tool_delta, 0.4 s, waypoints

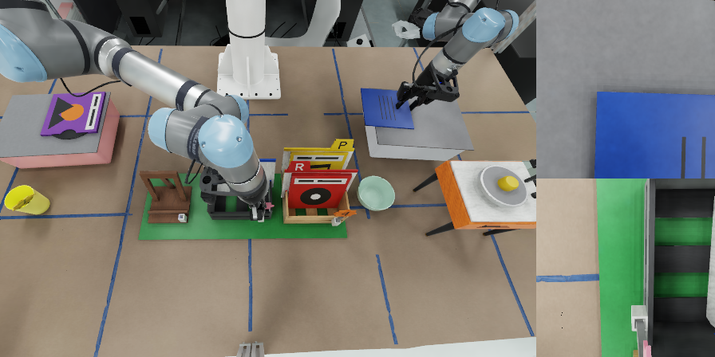R 8 621 213, 20 98 -1, -1 1 100, 4. L 515 677 608, -12 99 1, -99 -12 6, 48. Camera 801, 4 91 42, 100 -4 0

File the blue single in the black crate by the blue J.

R501500500499499499497 L501508499499501500499
